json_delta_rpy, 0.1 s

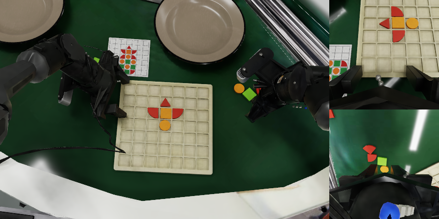R 368 -217 83, 27 9 -96, -76 63 -16, 26. L 344 99 22, 4 -50 -86, -100 -9 0, 76. Camera -7 -1 865, 37 0 -93, 12 -99 5

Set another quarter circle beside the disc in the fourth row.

{"right": {"position": {"x": 5.8, "y": -12.5, "z": 0.6}, "rotation": {"roll": -0.9, "pitch": 0.9, "yaw": 0.1}, "grip": 0.36}}
